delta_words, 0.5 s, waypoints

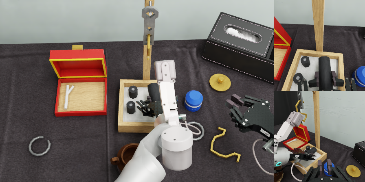R 214 649 407, -67 14 73, 74 0 67, 13. L 51 770 491, -11 56 82, 99 -1 14, 30. Camera 838, 0 83 56, 100 0 0

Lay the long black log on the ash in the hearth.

R right 0 open 1 L right 8 down 27 away 1 tipaway 0 close 30
